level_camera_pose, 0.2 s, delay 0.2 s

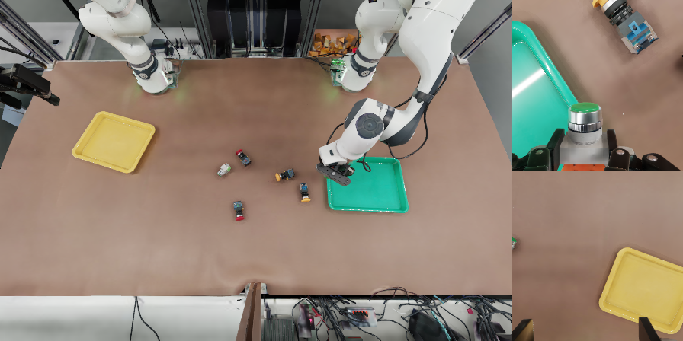R -511 403 312, 3 100 9, -100 3 -7, 84. L 294 835 297, 3 100 -1, -83 2 56, 36. Camera 939, -2 94 34, 100 2 0
R372601328503600509400503493084 L573709324503600499417502556036

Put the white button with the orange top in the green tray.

L588708320500600500418500557000
